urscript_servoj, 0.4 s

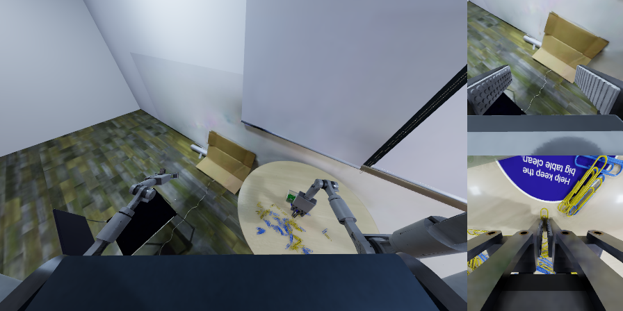R joints -87 93 109 -77 20 86 29, 398 -401 17, -9 9 -99, -61 -79 -1, 6. L joints 74 103 -93 -80 8 42 -19, 615 426 184, 76 -3 -65, -1 -100 3, 81. Torso joints 307. Base. Camera 59 -2 904, 71 0 -70, -1 -100 -1
servoj([-1.5245, 1.6244, 1.9029, -1.3396, 0.3449, 1.5085, 0.5103]) # right
rq_move(235) # right
servoj([1.2949, 1.8028, -1.6313, -1.3886, 0.1442, 0.7339, -0.3376]) # left
rq_move(0) # left
set_torso([0.307])
set_base([0.000, 0.000, 0.0000])

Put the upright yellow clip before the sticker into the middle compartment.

servoj([-1.5241, 1.6257, 1.9007, -1.3362, 0.3425, 1.5053, 0.5037]) # right
rq_move(255) # right
